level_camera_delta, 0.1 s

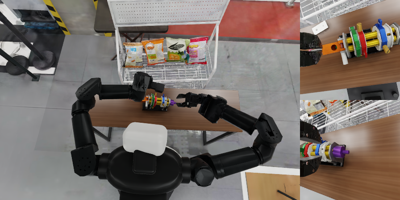R 175 1138 416, -47 84 27, -9 26 -96, 28. L -68 1131 450, -12 99 1, -28 -3 -96, 1. Camera 1327, -1 94 35, 100 1 0

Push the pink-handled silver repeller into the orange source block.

R500500500500500500501 L465498502500492490499
